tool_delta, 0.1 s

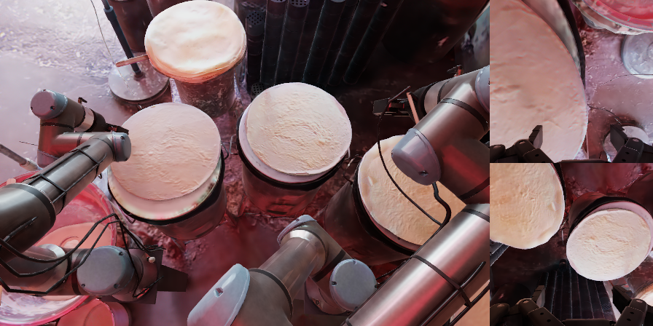R 360 605 386, 2 89 46, -100 -1 7, 88. L -437 934 501, 13 96 25, -97 8 23, 87. Camera 1775, 1 92 39, 100 -1 0

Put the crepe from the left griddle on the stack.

R499501503500500500500 L501500500500500500500
